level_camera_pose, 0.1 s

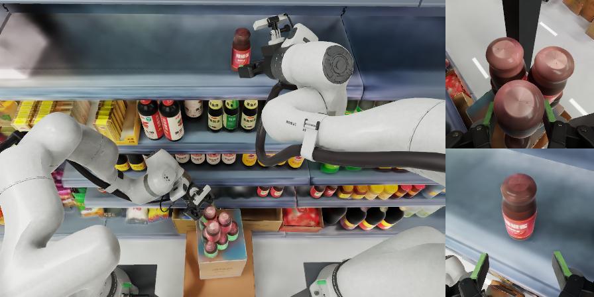R 102 620 659, -35 64 68, 89 0 45, 80. L -31 1211 425, 61 65 -45, -58 -2 -81, 56. Camera 1025, 1 85 52, 100 -2 0
R525655415465564568589500545080 L492803356561565455442498419056

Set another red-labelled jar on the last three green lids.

R524655417465564568589500545080 L493803356561565455442499418040
